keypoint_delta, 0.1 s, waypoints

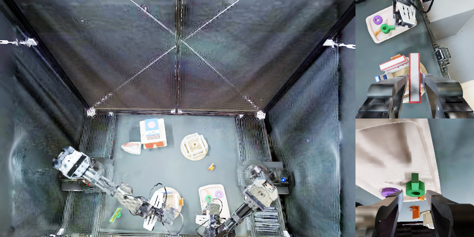R 195 1203 39, 9 77 63, -99 -1 15, 30. L -43 1037 24, 45 89 -9, -31 6 -95, 18. Camera 1256, 2 90 44, 100 -2 0

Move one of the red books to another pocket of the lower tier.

R500499499495501503504501500 L489482522488501493487503456
